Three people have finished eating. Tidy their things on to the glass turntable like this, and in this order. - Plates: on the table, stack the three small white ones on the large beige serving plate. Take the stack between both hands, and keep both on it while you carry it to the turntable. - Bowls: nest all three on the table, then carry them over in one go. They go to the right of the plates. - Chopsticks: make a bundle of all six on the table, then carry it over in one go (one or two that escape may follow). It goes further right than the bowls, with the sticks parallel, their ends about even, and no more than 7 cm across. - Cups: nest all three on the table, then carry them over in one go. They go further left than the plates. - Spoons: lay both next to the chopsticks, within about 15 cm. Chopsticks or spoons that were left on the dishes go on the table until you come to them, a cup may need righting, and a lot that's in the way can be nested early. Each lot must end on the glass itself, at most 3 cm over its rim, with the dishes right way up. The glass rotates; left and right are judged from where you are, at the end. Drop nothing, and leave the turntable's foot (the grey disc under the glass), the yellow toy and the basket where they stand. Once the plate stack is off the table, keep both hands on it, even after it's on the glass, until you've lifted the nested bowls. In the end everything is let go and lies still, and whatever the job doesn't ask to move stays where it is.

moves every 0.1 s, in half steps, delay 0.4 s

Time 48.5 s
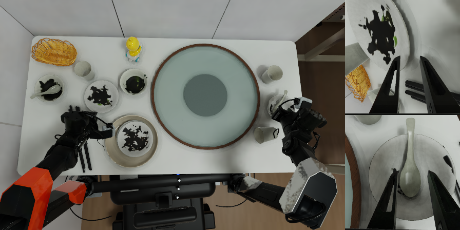C579 R622699298525567570594500467032 L432706288509577563489564424023

L500514508
L500514508
L500512508
L500508504498500502476
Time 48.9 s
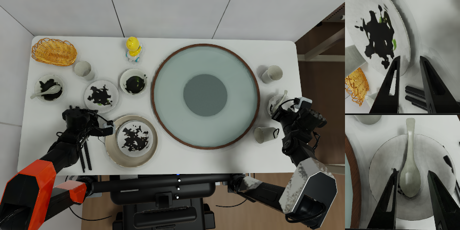C579 R622699298525567570594500467032 L432709290509577563489564424023

L500504502498500502476
L500502500500500500490
L500506496498500500493
L500506498498500500493
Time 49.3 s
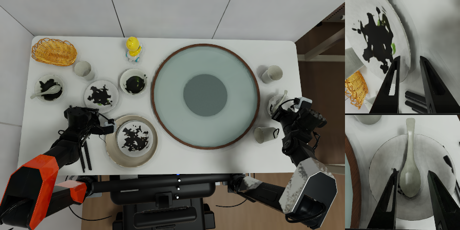C579 R622699298525567570594500467032 L432711292509577563489564424011

L498504498498500500493
L498504496
L500504496
L500504496
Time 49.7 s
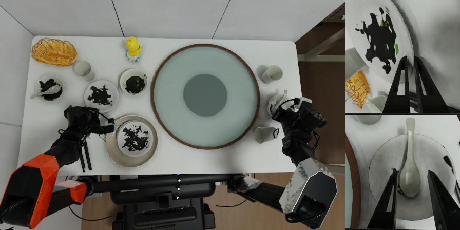C579 R622699298525567570594500467032 L432711293509576564489565425008

L500504498
L498504498
L498504498
L500504498
L500504498
L500504498
L500502498
L500502498
L500502496
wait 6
L498474498
L498444498
L504414502
L507390512512502499493
L526398499520506497493
L541416484524506495495
L549434468522508495500
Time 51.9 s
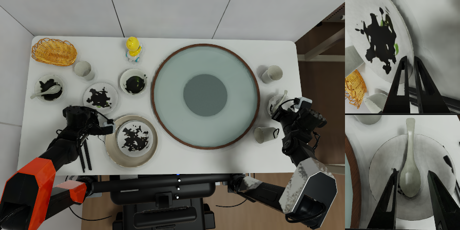C579 R622699298525567570594500467032 L432708289508581558488558420008

L554444466524508495500
L558450465524508493500
L560458461522510493497
L543462480518508493496
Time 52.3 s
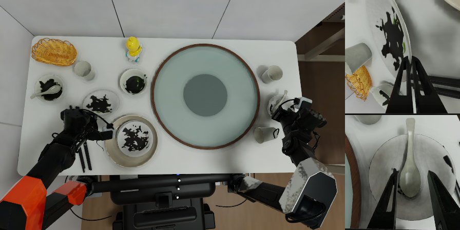C579 R622699298525567570594500467032 L435699283509582557486557419004

L545464478518510491497
L551466468519506489496
L564468457519510489496
L549470476517510489496
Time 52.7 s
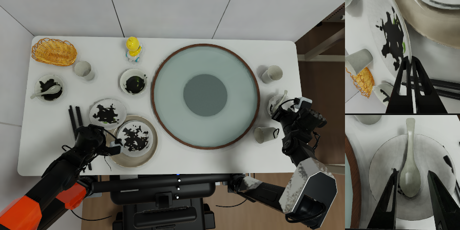C579 R622699298525567570594500467032 L444696272510579560482561423004

L549472474515510489496
L554472466515506489496
L560472461513512489496
L555472470513510487496
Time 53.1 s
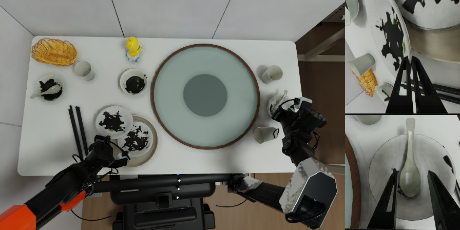C579 R622699298525567570594500467032 L450695264512576563480564426004

L551476480511508484496
L545482484509506486496
L539484488509504486496
L536484492509504486496
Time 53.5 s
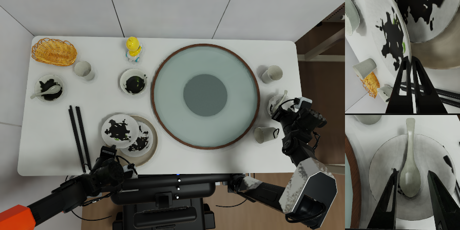C579 R622699298525567570594500467032 L456695256514574566476567429004

L532484493507502486496
L532484495507502486496
L530482495507502486496
L530482495507502486496
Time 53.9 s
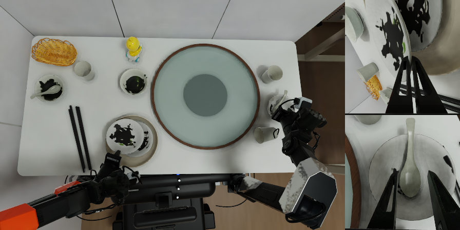C579 R622699298525567570594500467032 L460696252517572567475569432004

L530484495505502486496
L526482499505500486496
L524480503505500486496
L522480505505500486496
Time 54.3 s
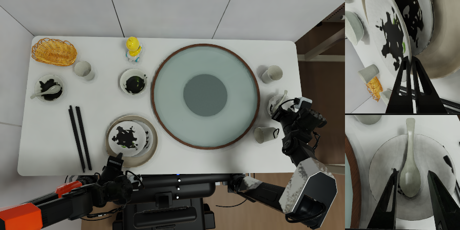C579 R622699298525567570594500467032 L462696250518571568474570433004

L522480505505500486496
L522478505505500486496
L524478507505500486496
L518482505503500488496
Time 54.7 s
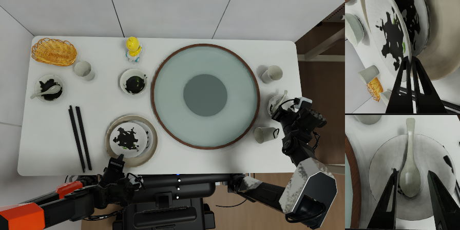C579 R622699298525567570594500467032 L462697249518571568474570434004

L510488502502500492496
L504494502
L504496502
hold
hold
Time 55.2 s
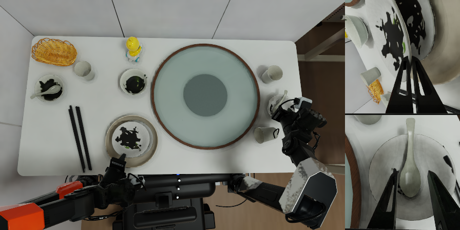C579 R622699298525567570594500467032 L465695249521569569477572435004

hold
L498514504
L496528506
L494528504
L492528500
L498526500
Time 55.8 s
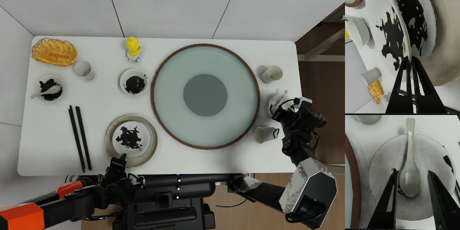C579 R622699298525567570594500467032 L466695249522568569478573435004

L496526500
L496526500
L496520498
L496520498
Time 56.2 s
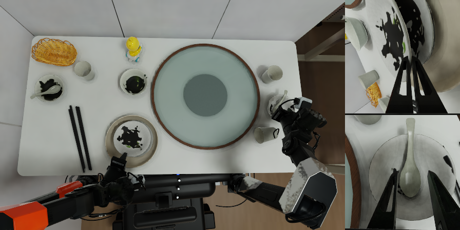C579 R622699298525567570594500467032 L466698250524567570480574436004

L496522498
L494526498498500506496
L490522498496500508496
L490518496496500508496
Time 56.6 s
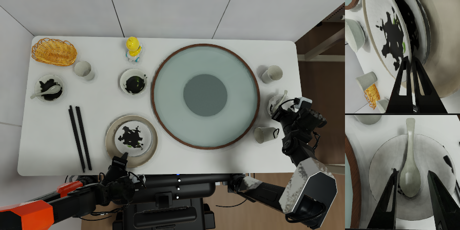C579 R622699298525567570594500467032 L466701250524567570480574436004

L492516494496500506496
L492516494496502508496
L490516496496500508496
L490516496496500508496
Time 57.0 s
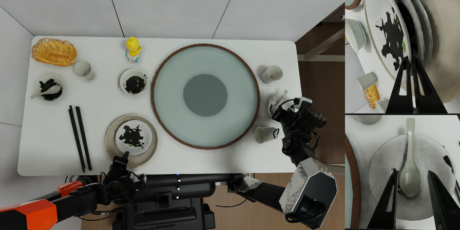C579 R622699298525567570594500467032 L467701251525565572482576437004

L490516496496502506496
L492514496496502506496
L492514494496502506496
L492514494496502506496
L492514494496502506514
L492510496496500506513
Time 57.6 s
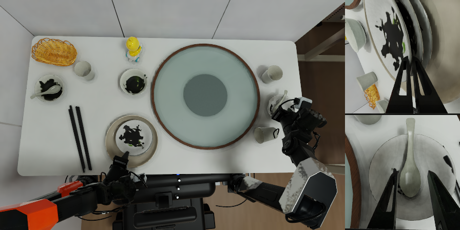C579 R622699298525567570594500467032 L467702251524565572482576437004

L498498502502498500509
L502496500
L502498502
hold
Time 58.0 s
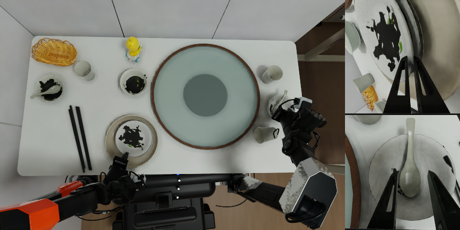C579 R622699298525567570594500467032 L466704250523568570478573435011

L495480482
L488462461
L471454479494498500514
L462446506492490492514
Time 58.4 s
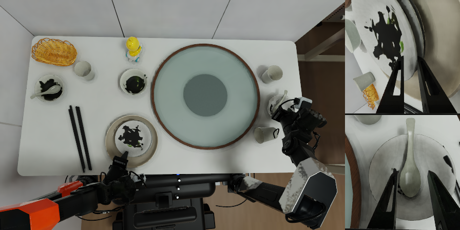C579 R622699298525567570594500467032 L466704250523568570479574436015

L469458517496488490507
L467474529494488492500
L456486542490484494500
L442486551492478494500
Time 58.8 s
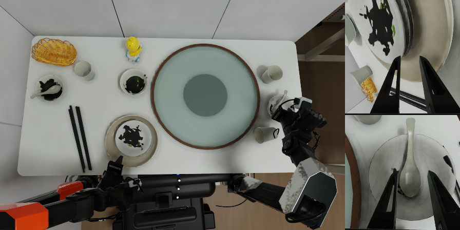C579 R622699298525567570594500467032 L460700246518572567477569432025

L440488553492478494500
L439488555492476494500
L437490555494474496500
L437490555494476498500
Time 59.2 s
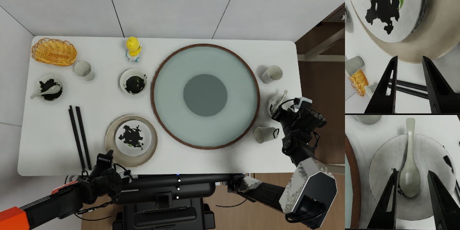C579 R622699298525567570594500467032 L451698251513578562482563424029

L439490557492478498500
L437492559490478500500
L458492540496484500500
L458494538496484500500
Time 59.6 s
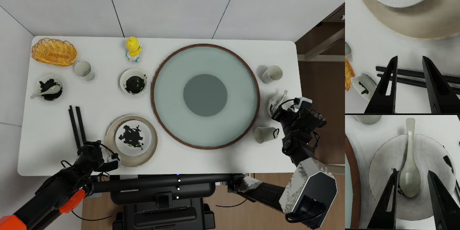C579 R622699298525567570594500467032 L439698259507583555493556417029

L450494546492486500500
L435494557490480502500
L433496557490478502500
L435496555488480501500
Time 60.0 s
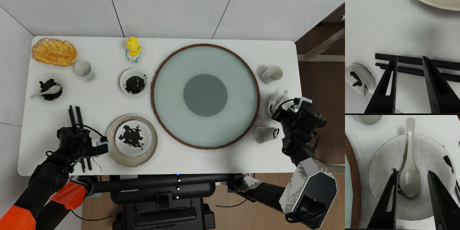C579 R622699298525567570594500467032 L430698267503586550503550414029

L435496555488482501500
L435496557488482501500
L435496557488482503500
L435496557490482504500
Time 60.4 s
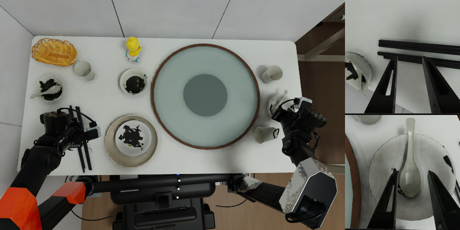C579 R622699298525567570594500467032 L419698276498590543513543411029

L433498557490484502500
L431498555488484501500
L431498555488482503500
L431498557488482503500
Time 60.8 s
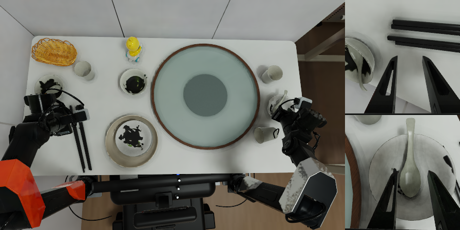C579 R622699298525567570594500467032 L408697285493594533524534409029

L436500553490484502500
L442500547492486504500
L454500538494488504500
L462504534496490502500
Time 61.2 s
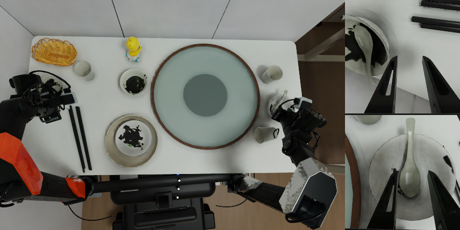C579 R622699298525567570594500467032 L396697294490597523534525409029

L467506527496492502500
L471506523496492504500
L475504519498494504500
L479502517
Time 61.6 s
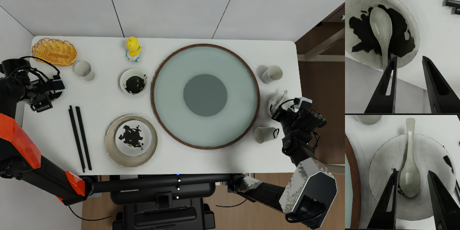C579 R622699298525567570594500467032 L387697301489598515542518411029

L479500515500496504500
L481500515500494504500
L481500515
L481500513500496502500
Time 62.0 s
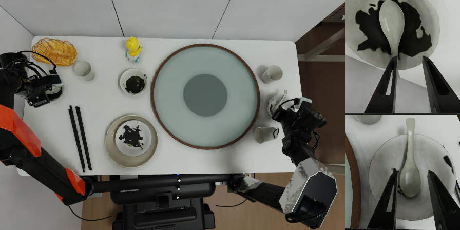C579 R622699298525567570594500467032 L383699304488599511545515412029

L486498509
L490498508
L494496506
L494494506
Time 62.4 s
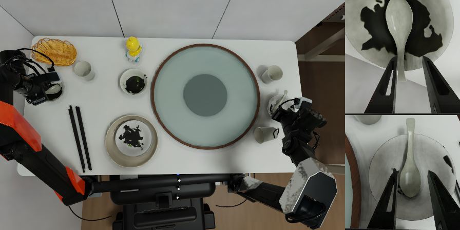C579 R622699298525567570594500467032 L381700306488599508547513413029

L494494506
L494494506
L494494504
L496496502
L498498502
hold
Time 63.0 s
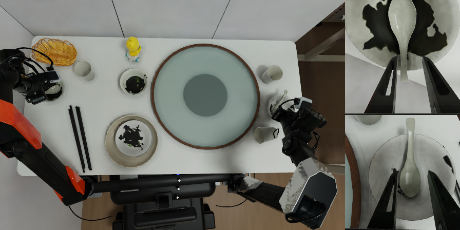C579 R622699298525567570594500467032 L380700306488599508548513413029

hold
L494510500500496500500
L490520500500494500500
L490524500500494500500
L494520498
L496518498498498500500
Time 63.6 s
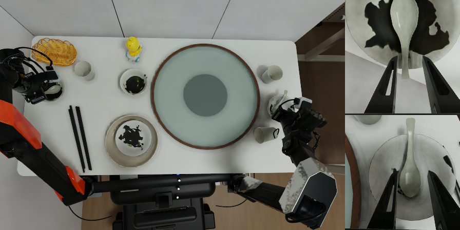C579 R622699298525567570594500467032 L380700307487599508549514414029

L498518498
L498520500
L498520500
L498518500
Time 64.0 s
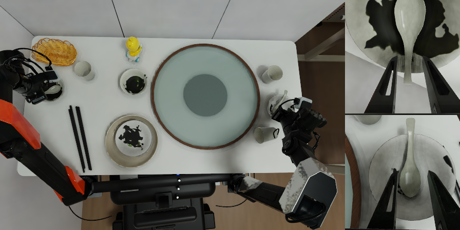C579 R622699298525567570594500467032 L378703307486599509551515415029

L500512498498500500471
L500508498498500500471
L500506498498500500485
L500504498498500500487
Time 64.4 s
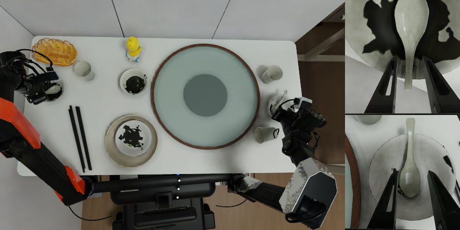C579 R622699298525567570594500467032 L378706307486599509552515416029

L500504498498500500487
L500506498500500500487
L500504500
L500504498
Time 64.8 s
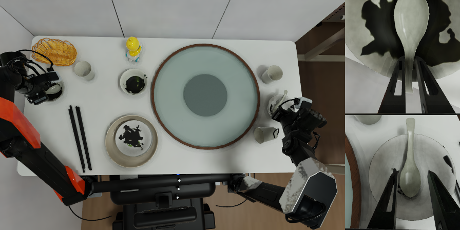C579 R622699298525567570594500467032 L378706307486599508552515416013

L502504498
L500504498
L500504498
L502504498
L502504498
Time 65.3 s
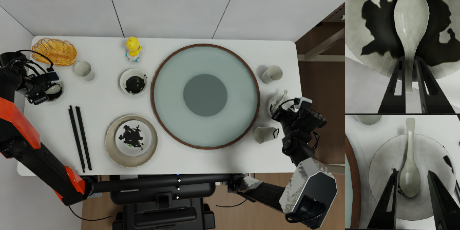C579 R622699298525567570594500467032 L377706307486599509552515416013

L502504498
L508476494
L514448491498500496490
L537450486502502496490
L555466480508504496490
L573474469506508494490
L549476478506506496490
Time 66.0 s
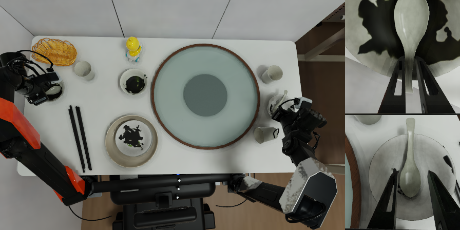C579 R622699298525567570594500467032 L378705306487599506552513416013

L549478480506506496490
L561484475506504494490
L574484467504506494490
L553484476504506496490
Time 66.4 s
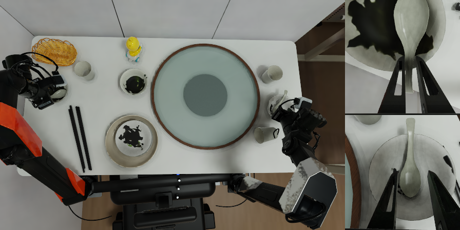C579 R622699298525567570594500467032 L387701301490599506551511415013

L551484476506506496490
L561486473506504494490
L574484465506508492490
L551486476506506496490
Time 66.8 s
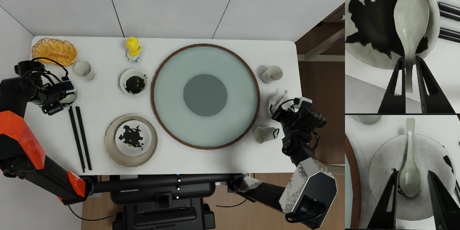C579 R622699298525567570594500467032 L398700296493599507550510414013

L549486476504506496490
L561488473504506494490
L574488467506508492490
L551488476506506494490
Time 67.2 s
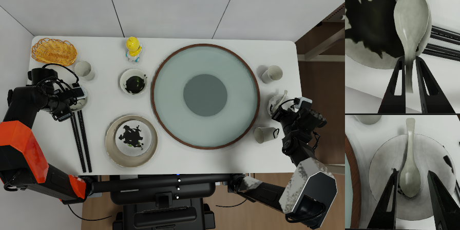C579 R622699298525567570594500467032 L409699291497600509548509413013

L549488476506506496490
L559488473506504494490
L572486467506508492490
L549486478506506494490
